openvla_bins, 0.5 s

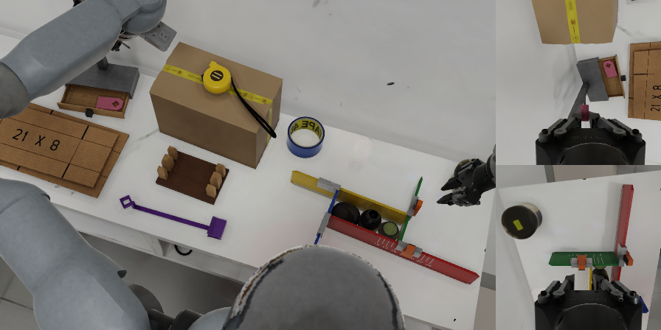R 404 62 1236, -30 30 91, -41 82 -40, 29. L -279 -269 1251, -31 -3 95, -48 87 -13, 14. Camera 1300, 0 -44 -90

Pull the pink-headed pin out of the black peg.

128 128 128 128 128 128 75 176 153 144 98 163 69 18
